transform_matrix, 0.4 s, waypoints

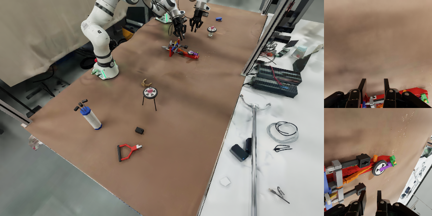R 393 36 132, 65 -45 -62, 74 21 63, 23. L 417 236 112, 1 -46 -89, 98 -18 11, 33. Camera 855 -1124 852, -29 49 -82, 87 49 -2
right matrix: 0.154 0.745 0.649 0.393 0.870 0.208 -0.446 0.036 -0.467 0.634 -0.616 0.132; gripper: 0.023
left matrix: 0.213 0.977 0.011 0.417 0.869 -0.184 -0.460 0.236 -0.447 0.107 -0.888 0.112; gripper: 0.033

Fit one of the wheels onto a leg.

right matrix: 0.124 0.543 0.830 0.301 0.700 0.545 -0.461 0.042 -0.703 0.639 -0.313 0.144; gripper: 0.024
left matrix: 0.394 0.919 -0.004 0.491 0.901 -0.387 -0.198 0.349 -0.184 0.074 -0.980 0.146
